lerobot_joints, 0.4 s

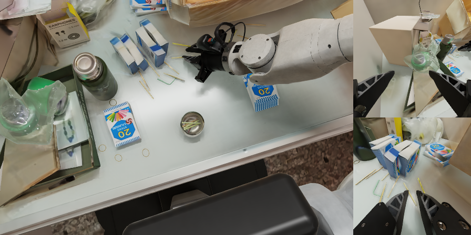R joints -17 -44 -45 -90 78 -15 -10, 415 -124 18, 51 54 -67, 72 -69 0, 21. L joints 130 -75 -151 -121 -7 30 -72, 250 416 229, 75 -29 -59, -37 -93 0, 82. Camera 110 13 890, 17 -6 -98, -32 -95 0
{"right_j1.pos": -16.5, "right_j2.pos": -43.9, "right_j3.pos": -45.1, "right_j4.pos": -89.8, "right_j5.pos": 77.6, "right_j6.pos": -14.7, "right_j7.pos": -9.6, "right_grip.pos": 25, "left_j1.pos": 129.8, "left_j2.pos": -74.7, "left_j3.pos": -151.0, "left_j4.pos": -121.0, "left_j5.pos": -7.4, "left_j6.pos": 29.5, "left_j7.pos": -72.2, "left_grip.pos": 100}

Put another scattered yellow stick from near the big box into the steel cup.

{"right_j1.pos": -17.1, "right_j2.pos": -44.2, "right_j3.pos": -45.0, "right_j4.pos": -89.3, "right_j5.pos": 77.5, "right_j6.pos": -15.0, "right_j7.pos": -9.4, "right_grip.pos": 26, "left_j1.pos": 129.8, "left_j2.pos": -74.7, "left_j3.pos": -151.0, "left_j4.pos": -121.0, "left_j5.pos": -7.4, "left_j6.pos": 29.5, "left_j7.pos": -72.2, "left_grip.pos": 100}
